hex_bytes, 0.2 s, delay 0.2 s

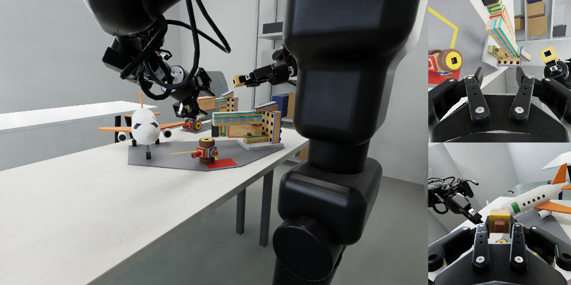R 91 38 828, -95 16 -27, -18 40 90, 32. L -20 98 711, 51 46 73, 38 -88 29, 56. Camera 296, 0 29 96, 100 0 0

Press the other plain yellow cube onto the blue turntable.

7FB80B800800800800FFF7E17AD84289375C9A4576
